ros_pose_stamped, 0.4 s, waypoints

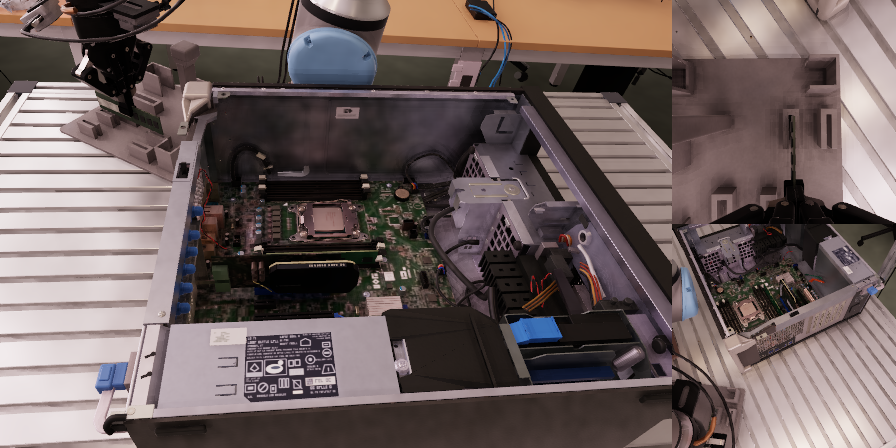R 94 -328 60, 0 0 -100, 83 -56 0, 3. Camera 766 -97 483, -69 12 -71, 9 99 8
pose: {position: {x: 0.0936, y: -0.3283, z: 0.0601}, orientation: {x: -0.884, y: -0.467, z: -0.002, w: 0.001}}
gripper: {position: 0.0029}

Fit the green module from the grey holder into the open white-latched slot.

pose: {position: {x: 0.1648, y: -0.3173, z: 0.1824}, orientation: {x: -0.862, y: -0.507, z: -0.002, w: 0.002}}
gripper: {position: 0.0001}
